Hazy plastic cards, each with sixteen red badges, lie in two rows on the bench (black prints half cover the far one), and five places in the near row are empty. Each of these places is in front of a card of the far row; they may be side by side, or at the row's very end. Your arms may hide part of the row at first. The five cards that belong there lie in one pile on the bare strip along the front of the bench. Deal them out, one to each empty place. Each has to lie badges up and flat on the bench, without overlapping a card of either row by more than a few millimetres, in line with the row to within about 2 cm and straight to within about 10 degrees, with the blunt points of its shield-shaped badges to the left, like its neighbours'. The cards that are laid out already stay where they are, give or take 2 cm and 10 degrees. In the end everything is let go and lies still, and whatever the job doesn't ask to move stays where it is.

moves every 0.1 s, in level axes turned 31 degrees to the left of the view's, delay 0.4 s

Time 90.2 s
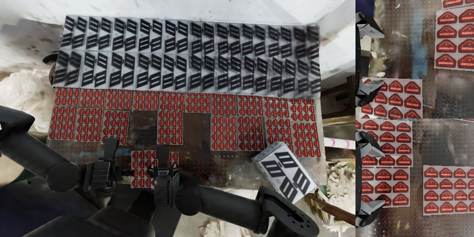C551 R455705384505598521586506449094e507623313 L410703403488599491585506447095e373618473

R500503499 L503504498
R500503499 L501503500e506499501
R500503499 L500502501e505498502
R500503499 L499502503
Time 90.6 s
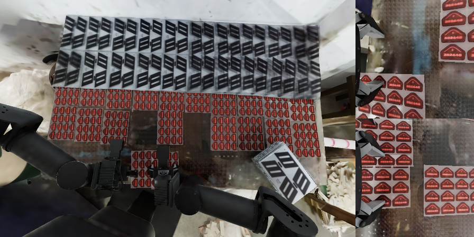C551 R454706384505598521586507449094e507623313 L412706400486598489584506447095e376620471

R500503499 L499502503
R500503499 L499502502
R500502499 L499502502
R500502499 L499502503
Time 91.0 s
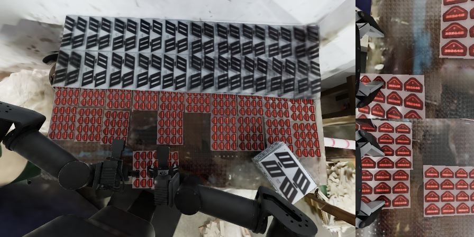C551 R454706384505598521586507450095e507623312 L413706399487598488584505447097e378621471

R500502499 L499502503
R509503493 L496502506
R517503487 L493502509
R528504480 L491502512
R532504477 L491502512
R535504475 L491502512
R535504474 L491501512
R535503474 L492501510
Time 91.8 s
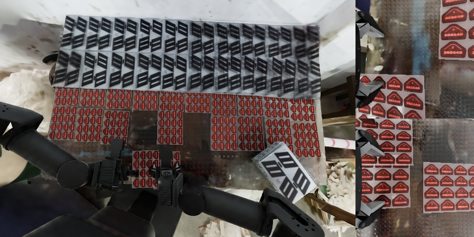C551 R457706383503597522586508450096e509621310 L412706400487598487584504446097e377619472

R500500500500500500500 L500500500500500500500
R500500500500500500500 L500500500
R478498507502496505500
R502502496 L498500502
